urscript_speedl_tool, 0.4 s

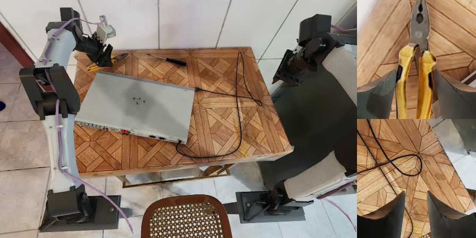R 416 506 431, 22 87 44, 90 0 -44, 30. L -263 632 607, 51 72 47, 65 2 -76, 53. Camera 681, 8 89 46, 100 -9 0

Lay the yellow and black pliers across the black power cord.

speedl(in_tool([0.000, 0.000, 0.000, 0.00, 0.00, 0.00]), a=5) # right
rq_move(167) # right
speedl(in_tool([0.003, 0.040, 0.023, 0.05, -0.08, -0.06]), a=5) # left
rq_move(196) # left
